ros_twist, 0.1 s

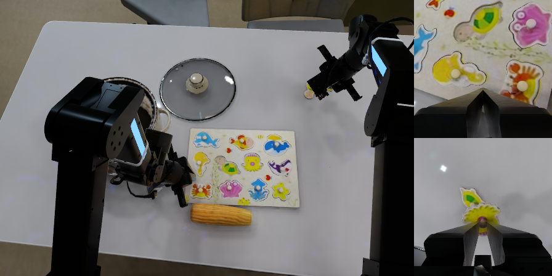R 562 -295 67, 20 22 -95, -82 -49 -29, 11. L 315 83 20, 22 -46 -86, -96 -25 -11, 0. Camera -1 0 850, 46 5 -89, -1 -100 -6

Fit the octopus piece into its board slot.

right_twist: {linear: {x: 0.000, y: 0.000, z: 0.000}, angular: {x: 0.00, y: 0.00, z: 0.00}}
right_gripper: {position: 0.000}
left_twist: {linear: {x: 0.000, y: 0.000, z: 0.000}, angular: {x: 0.00, y: 0.00, z: 0.00}}
left_gripper: {position: 0.000}
